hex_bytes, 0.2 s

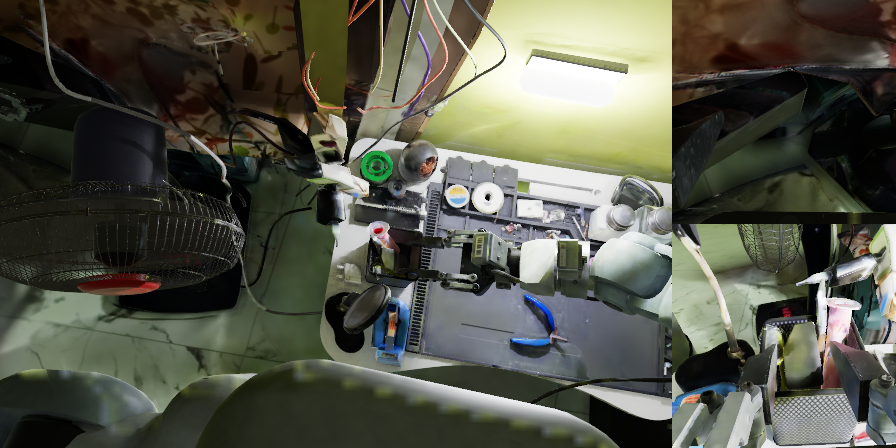R 108 865 163, -91 38 15, 16 -1 99, 37. L -451 813 419, 39 82 42, 74 0 -68, 101. Camera 974, 0 97 24, 100 0 0

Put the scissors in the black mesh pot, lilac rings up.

88E8077007FF7F77F99D2800800800800800800000
